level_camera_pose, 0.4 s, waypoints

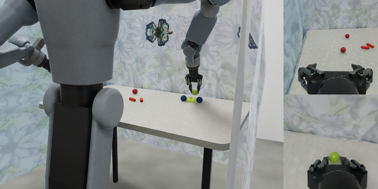R 302 311 1369, 18 90 40, 92 0 -40, 34. L -375 216 1280, 55 57 61, 76 -2 -65, 103. Camera 350, 0 23 97, 100 0 0
R575578592518590540592500460034 L406554570555557561576498435103

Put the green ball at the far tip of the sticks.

R574580591519590540591500459024
